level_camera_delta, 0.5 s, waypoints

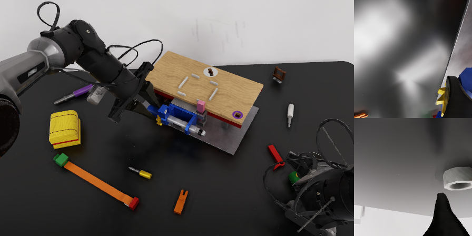R 280 534 283, 44 70 56, -79 1 62, 36. L -71 500 422, 55 83 -5, 49 -28 83, 21. Camera 567, -2 78 62, 100 3 0

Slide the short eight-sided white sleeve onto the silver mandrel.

R506515503499500501499 L507498496498501498479
